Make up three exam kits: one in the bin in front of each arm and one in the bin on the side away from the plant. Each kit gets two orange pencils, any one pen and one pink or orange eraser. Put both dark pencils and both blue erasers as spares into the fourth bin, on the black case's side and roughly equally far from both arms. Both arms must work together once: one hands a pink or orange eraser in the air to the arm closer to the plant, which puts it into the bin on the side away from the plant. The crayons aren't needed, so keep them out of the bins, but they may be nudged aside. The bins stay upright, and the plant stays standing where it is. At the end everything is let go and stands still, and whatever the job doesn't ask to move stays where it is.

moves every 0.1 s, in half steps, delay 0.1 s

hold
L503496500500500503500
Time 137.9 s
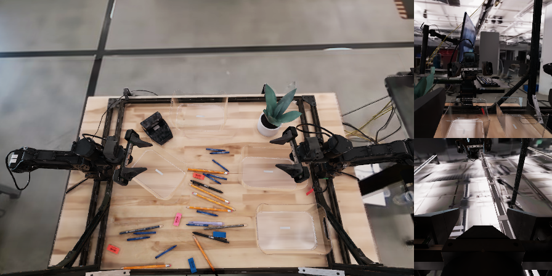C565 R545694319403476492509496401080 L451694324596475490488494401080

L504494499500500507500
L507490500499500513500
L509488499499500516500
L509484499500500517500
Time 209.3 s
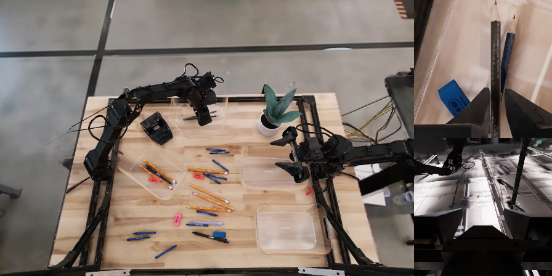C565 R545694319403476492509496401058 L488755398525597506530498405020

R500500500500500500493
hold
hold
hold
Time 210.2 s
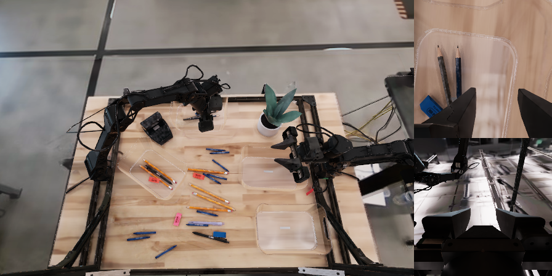C565 R545694319403476492509496401042 L497736381531595508503508400032

L502390384519546492500
L497454451508518497500
L497492492
hold
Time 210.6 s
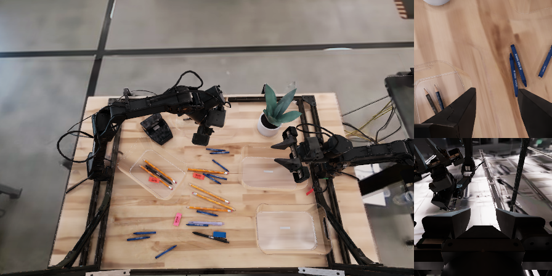C565 R545694319403476492509496401042 L500717363538592508476518405032

hold
hold
L501506487501506502500
L502522450506522508500
L499548401511542516500
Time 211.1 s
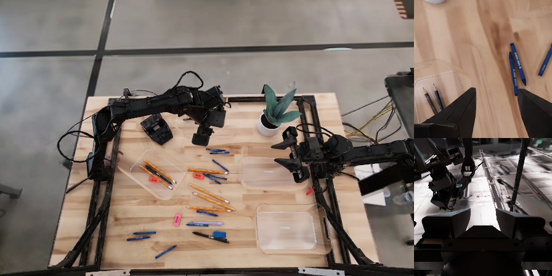C565 R545694319403476492509496401042 L500718361537593508474518405032

L491568358516562523500
L473584329519578528500
L450590313523588530500
L424594311526594531500
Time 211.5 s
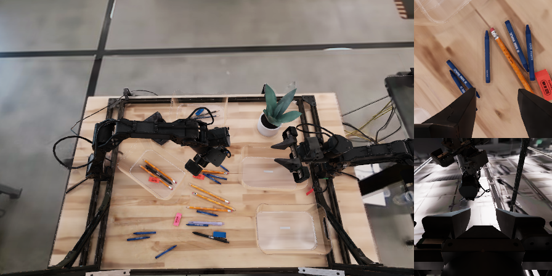C565 R545694319403476492509496401042 L498731332524597504432520430032

L405592325526598531500
L392584349527596528500
L388572378524588524500
L397558408522574521500
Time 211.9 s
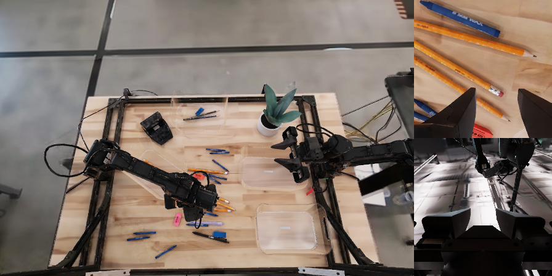C565 R545694319403476492509496401042 L481747298508599510401509491032

L419542437518556515500
L450526467511534509500
L480512489505514504500
L497502500
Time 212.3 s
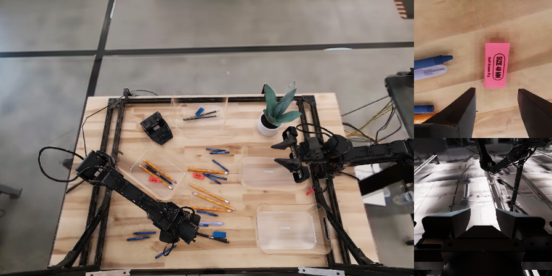C565 R545694319403476492509496401042 L468755286504598518403499526032

hold
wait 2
L500508500
L502516499
L500520500
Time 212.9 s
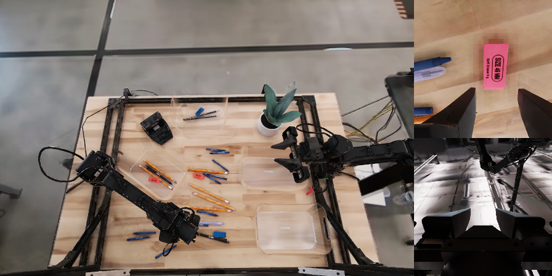C565 R545694319403476492509496401042 L468755286504598518403499526032

L500520500
L500516500
L500516500
L500514500
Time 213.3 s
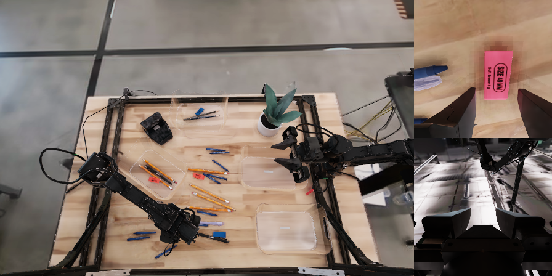C565 R545694319403476492509496401042 L468759286504598518403499526032

L500512500
L498508501
L498506501500498500468
L498502501500498500468
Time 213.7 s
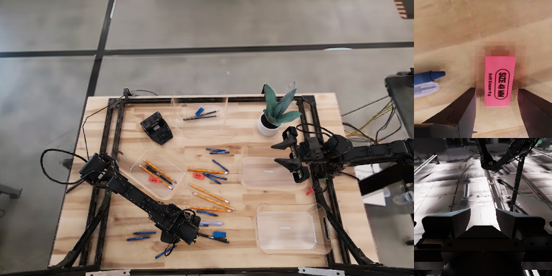C565 R545694319403476492509496401042 L468761286504598518403499526026

L498502501500500500480
L498502501500500500483
L498502501501500502483
L498502501501500502483
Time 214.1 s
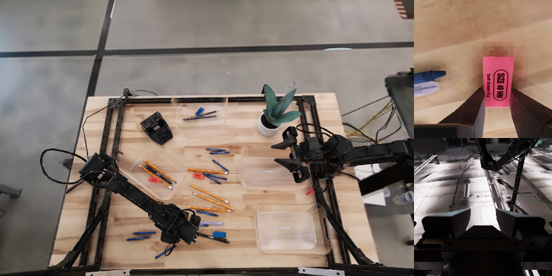C565 R545694319403476492509496401042 L468761286505598518403500525019

L500488500
L498478501
L500470500
L500482500
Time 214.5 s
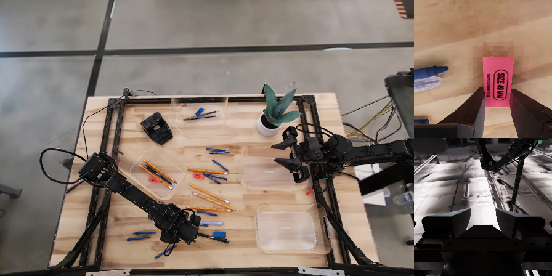C565 R545694319403476492509496401042 L468758286504598519403499525019

L500494500
hold
hold
L514490502491490497490
L553462509470464485490
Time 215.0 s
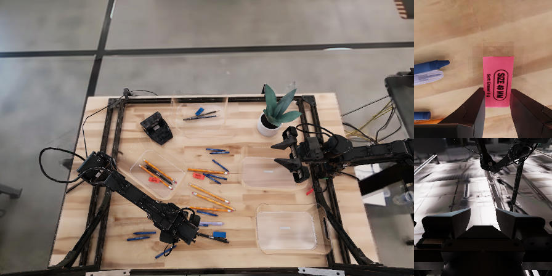C565 R545694319403476492509496401042 L468757287504598518403500525019

L595424521446436472490
L618390537432422465490
L609384548436432467490
L572414540456456475490
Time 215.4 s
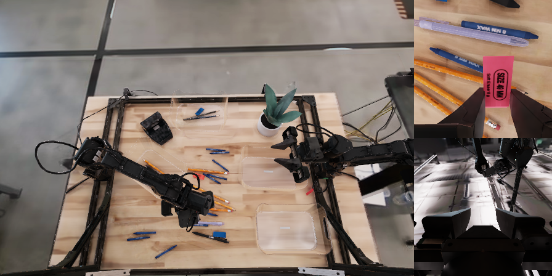C565 R545694319403476492509496401042 L485742293522597488404519479018

L529462517480482489490
L504494502496496498490
L498502497
hold
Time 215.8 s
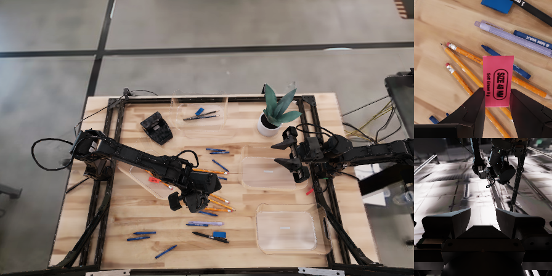C565 R545694319403476492509496401042 L492735296532592479410523463018

hold
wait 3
L515496511492492499490
L555484544470470492490
L599466589445446485490
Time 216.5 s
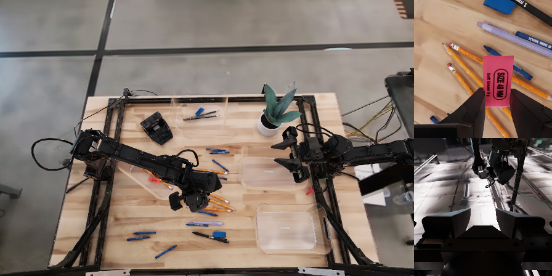C565 R545694319403476492509496401042 L494734298534591477412522458018

L618448635431434478490
L608438659430436476490
L579440655441448478490
L542458605461468483490
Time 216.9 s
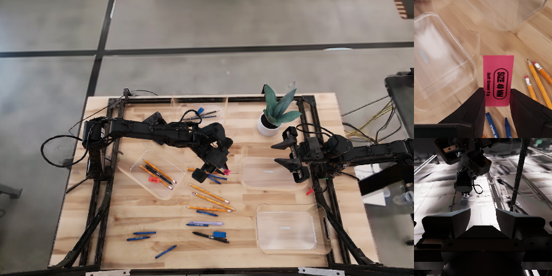C565 R545694319403476492509496401042 L514726324560570462443505418018

L515482543484488491490
L503498508
hold
hold
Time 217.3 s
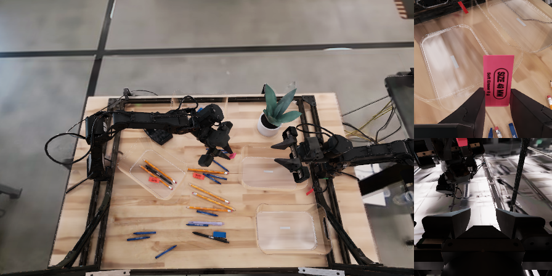C565 R545694319403476492509496401042 L517723333568561460451498413018

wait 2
R494502502498502497500
R480506507491504487500
R465512512483510473500
R450522515477516457500
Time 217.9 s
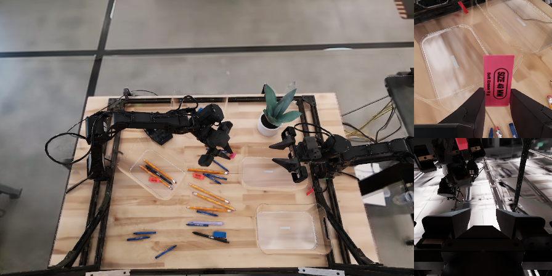C565 R543694320402482494507491401042 L517723333568561460451498413018

R440532515477524450500
R437542515481530445500
R442546511487534446500
R451548507495536447500
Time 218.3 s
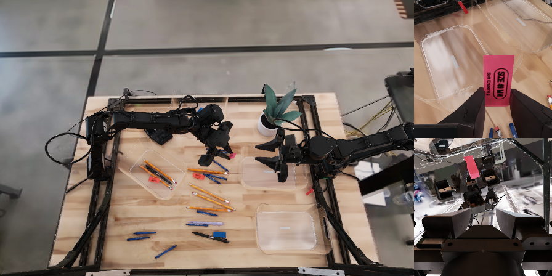C565 R532703323402518512484479404042 L517723333568561460451498413018

R460542501504534453500
R469532497511532460500
R477524494513528469500
R484516494512520479500
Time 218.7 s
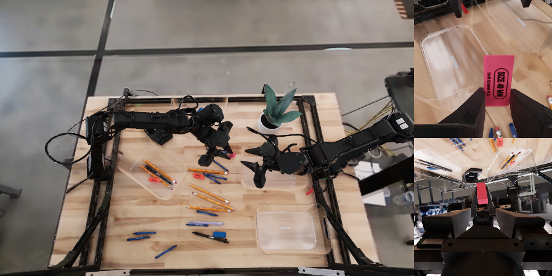C565 R525712323418546535457492410042 L517723333568561460451498413018

R489510495509512489500
R494504499504504495500
hold
hold
